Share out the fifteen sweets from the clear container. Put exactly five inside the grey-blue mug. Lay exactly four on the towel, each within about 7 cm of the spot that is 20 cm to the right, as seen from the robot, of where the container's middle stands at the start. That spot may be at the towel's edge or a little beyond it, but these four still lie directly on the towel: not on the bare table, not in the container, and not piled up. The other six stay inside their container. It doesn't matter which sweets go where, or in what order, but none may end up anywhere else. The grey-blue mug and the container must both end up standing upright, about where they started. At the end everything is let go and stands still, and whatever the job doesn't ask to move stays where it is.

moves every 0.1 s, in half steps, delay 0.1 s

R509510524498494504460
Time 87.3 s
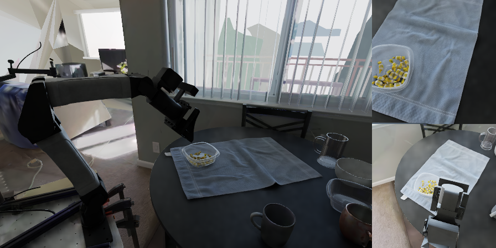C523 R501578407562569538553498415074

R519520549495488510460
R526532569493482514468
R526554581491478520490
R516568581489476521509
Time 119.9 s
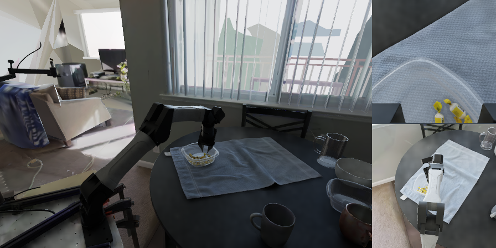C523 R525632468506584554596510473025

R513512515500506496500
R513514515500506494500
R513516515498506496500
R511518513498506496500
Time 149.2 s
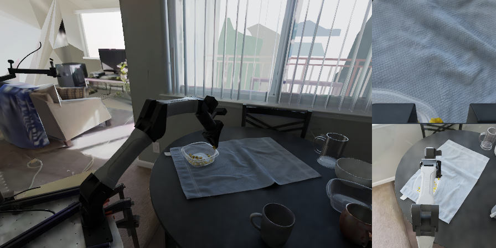C523 R537619460555582518562474426013

R557422443518514493500
R553422443518512493500
R553420441518514493500
R551420435518514493500
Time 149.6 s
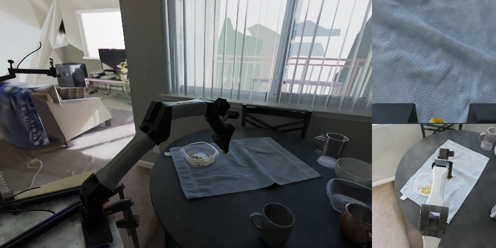C523 R547619448556582514555476420013

R552418433518514493500
R550418430518514493500
R548418430516516491500
R544416430516516491500
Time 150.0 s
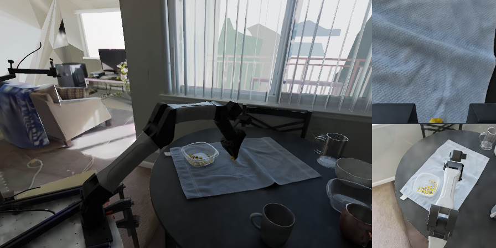C523 R556619434555583511547480414013

R542416430516516491500
R538416428516514491500
R538414426516516491500
R536414424517516489500
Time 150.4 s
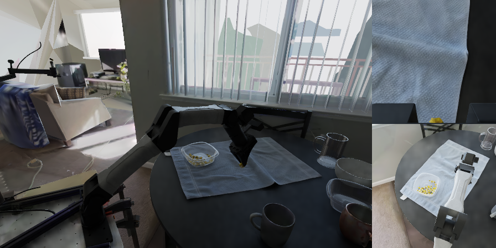C523 R563620421555583507539483410013

R534412424517516489500
R534410424517516489500
R530412423517516489500
R528412423515516489500
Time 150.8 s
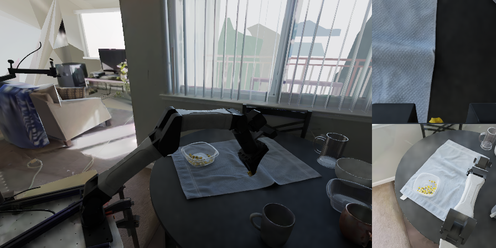C523 R568620407554584505530486406013

R528412423515514487500
R526410423515514487500
R524410421515516487500
R522410419515516485500
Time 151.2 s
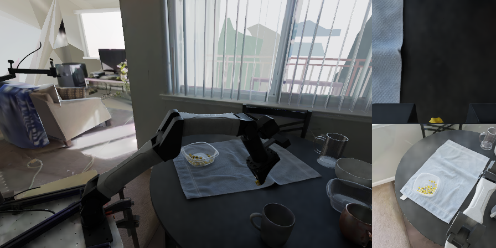C523 R571620394553585502522489403013

R522410419513516485500
R518412419513516485500
R516410419513516485500
R514410419513516485500
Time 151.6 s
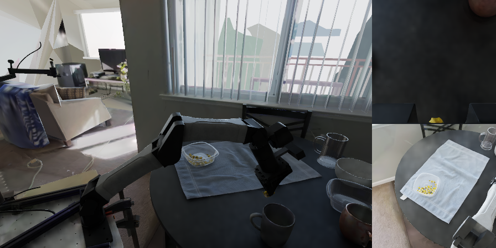C523 R573619379552585499512492401013

R512408419513516485500
R510416418511516485500
R508428418509516486500
R504460428506514492500
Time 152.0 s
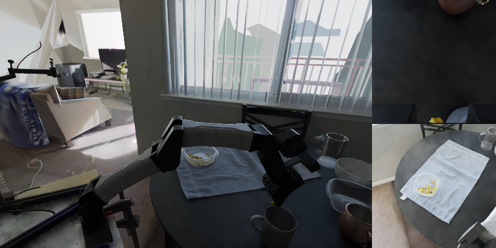C523 R574618367552585500504497400013

R501484438506512498500
R500484462504508498500
R499504480502504502500
R497520490502502506500
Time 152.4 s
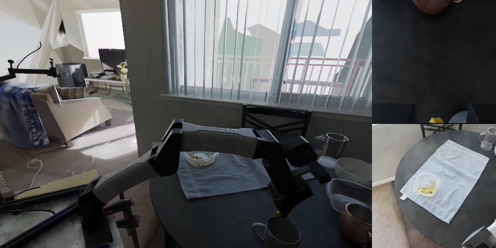C523 R575618358552585498499499400013

R496526492502502506500
R494534492502502508500
R494532492502502508500
R494530492500502508500
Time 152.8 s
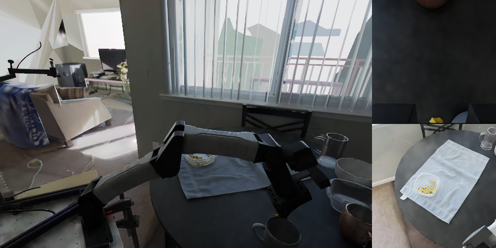C523 R574621359550587499499500400013

R494530492500502508500
R495536490500502508500
R492542492501502510500
R492548492501502512500
R490552491501502512500
R488558491499502514500
R484560491499502516500
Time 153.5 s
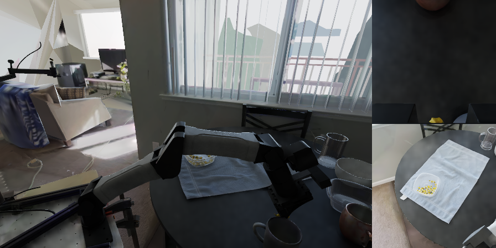C523 R575621359551586500499500400013

R484560491499502516500
R484560491501502516500
R480560491499502516500
R480560491499502516500
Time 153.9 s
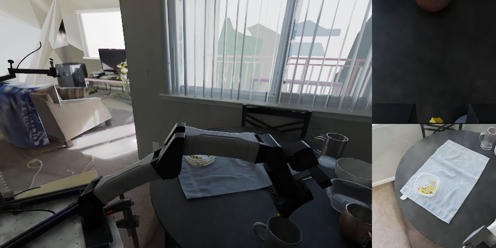C523 R576621359551586500499500400013

R480560491499502516500
R480560491499504516500
R480560491499504516500
R480560491499502516500
R480560491499502516500
R480560491499502516500
R480560491499502516500
R480560491499502516500
R480560491499502516500
R500500500500500500500
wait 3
R502474500500500496500
R506422500499500484500
R506392500499500478500
R506396500499500480500
R512396499499500478500
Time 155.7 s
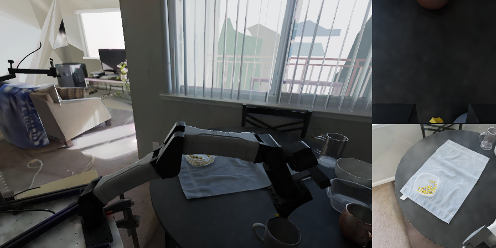C523 R575621359551586500499500400012

R514402499499500478500
R514404501499500478500
R514406501499500478500
R514406499499500478500
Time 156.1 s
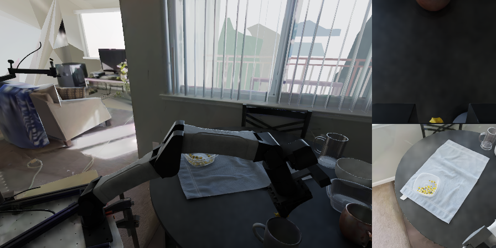C523 R575620359551586500499500400012

R512414499499500480500
R512438501499500486500
R510470501500500492500
R508498500
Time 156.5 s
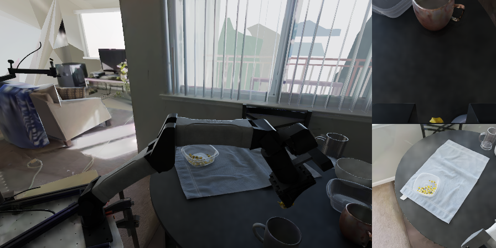C523 R576608359559581500499500400012

R500514498
R500516500
R500514500
R500514500
R500514500
R498518500
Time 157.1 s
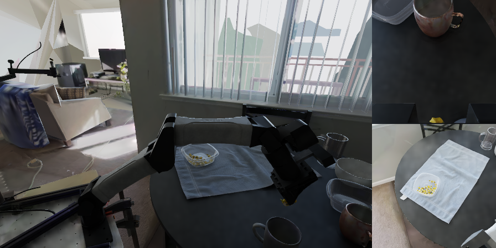C523 R577606359561580500499500400012

R496522500
R496520500
R496520500
R496520500
R496514500
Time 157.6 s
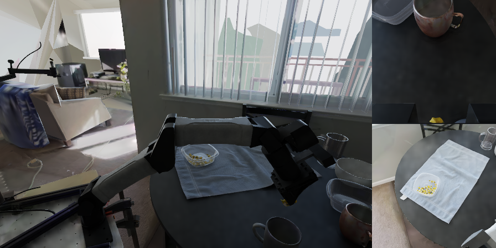C523 R577607359560580500499500400012

R496506500
R496502500
R496502500
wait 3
R491502476500506502500
R487504451500510504500
R478508429500514508500
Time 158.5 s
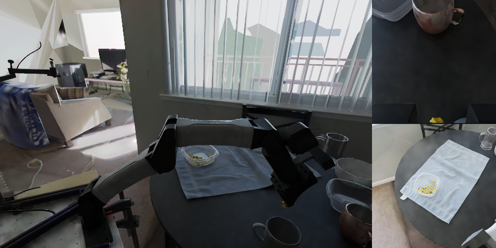C523 R577609358559581499499500400012

R474504415500518508500
R476522429501516512500
R479544449501512514500
R483558479501506516500
